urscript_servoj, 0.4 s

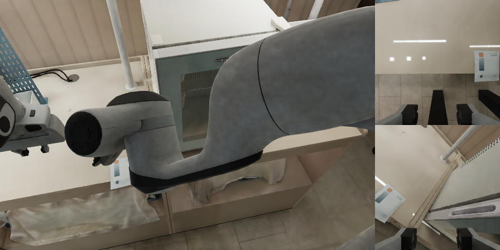R joints 18 6 32 -125 -56 130 95, 429 54 299, 60 -21 -77, 44 -72 53, 40. L joints 2 -10 -2 -144 -1 134 45, 449 334 251, 0 0 -100, 0 -100 0, 39. Camera -3 0 833, 61 -13 -78, -20 -98 0
servoj([0.3204, 0.1010, 0.5609, -2.1897, -0.9856, 2.2744, 1.6572]) # right
rq_move(123) # right
servoj([0.0377, -0.1736, -0.0383, -2.5093, -0.0090, 2.3361, 0.7852]) # left
rq_move(128) # left

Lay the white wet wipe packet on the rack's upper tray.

servoj([0.3817, 0.2397, 0.5499, -2.2179, -1.3125, 2.2300, 1.7769]) # right
rq_move(122) # right
rq_move(125) # left
